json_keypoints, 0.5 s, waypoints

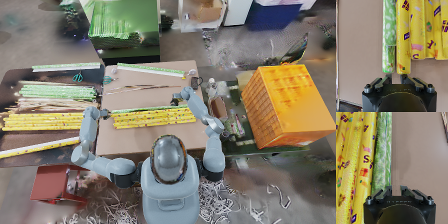R 657 -55 22, 21 42 -88, 97 3 24, 20. L 594 486 20, 42 -18 -89, -91 -3 -42, 20. Camera -141 5 1435, 45 -2 -89, -7 -100 -1
{"right": {"points": [632.4, -105.7, 128.3, 638.2, -55.9, 17.5, 676.7, -54.6, 27.3]}, "left": {"points": [544.0, 507.6, 126.7, 575.9, 485.8, 11.3, 612.4, 487.0, 28.2]}}

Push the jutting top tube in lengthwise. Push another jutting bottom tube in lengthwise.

{"right": {"points": [631.7, -106.0, 126.9, 637.3, -56.5, 15.9, 675.9, -55.3, 25.6]}, "left": {"points": [545.1, 486.8, 127.4, 577.3, 464.5, 12.2, 613.7, 465.5, 29.2]}}
